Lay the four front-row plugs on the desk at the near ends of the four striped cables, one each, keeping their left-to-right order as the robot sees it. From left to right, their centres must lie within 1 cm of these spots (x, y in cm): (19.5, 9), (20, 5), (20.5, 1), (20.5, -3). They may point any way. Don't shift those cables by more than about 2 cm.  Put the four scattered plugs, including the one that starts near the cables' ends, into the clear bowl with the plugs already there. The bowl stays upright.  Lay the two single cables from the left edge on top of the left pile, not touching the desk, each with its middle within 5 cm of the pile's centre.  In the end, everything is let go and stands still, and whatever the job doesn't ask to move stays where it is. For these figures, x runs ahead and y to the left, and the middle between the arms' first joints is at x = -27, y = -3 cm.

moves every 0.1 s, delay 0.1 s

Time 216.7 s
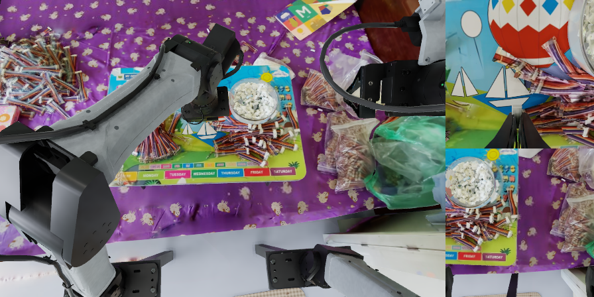C570 R562580301495589546600501508098 L492634321506598516600493507006

L488495563506502497500
L491506549506502497500
L494517537506502497500
L496524521505502497500
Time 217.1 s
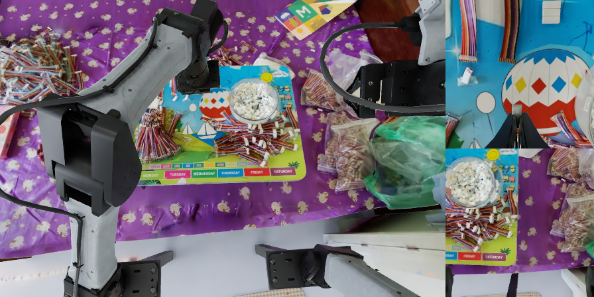C570 R562580301495589546600501508098 L488638340507598520599491508006

L500524516506501497500
L501518512505501497500
L501511513506501497500
L501502513506501498500
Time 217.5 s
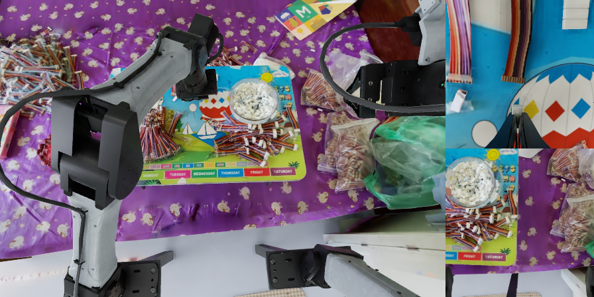C570 R562580301495589546600501508098 L487648341508597521599490508006

L500497511505501498500
L499493510504501499500
L499493508503501499500
L498493507
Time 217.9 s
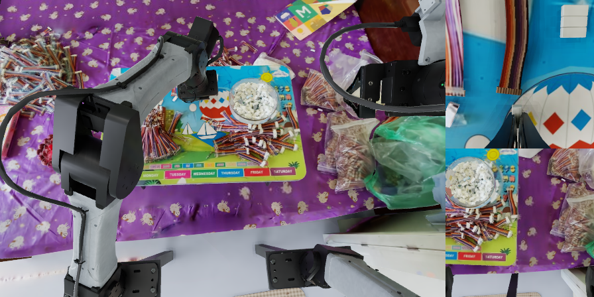C570 R562580301495589546600501508098 L488650343509597523599489507006

L498493507
L498493507
L498493507
L498492507
L498492507
L498492507
L498492507
L498492507
L499492507
L500493506
